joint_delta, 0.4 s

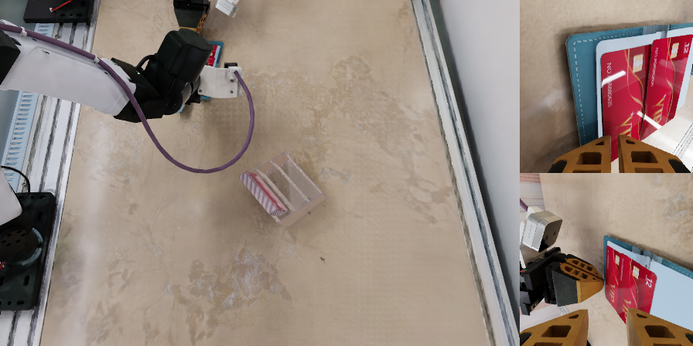R joints 38 103 48 15 -32 63, 285 34 76, 18 82 -55, -8 -55 -83, 22. L joints -9 105 52 -38 43 1, 258 150 24, -12 -67 -73, -13 -72 68, 0. Camera 382 -537 753, 2 44 -90, 100 -3 1

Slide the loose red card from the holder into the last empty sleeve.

R568523663136654484506 L494504498503492501500
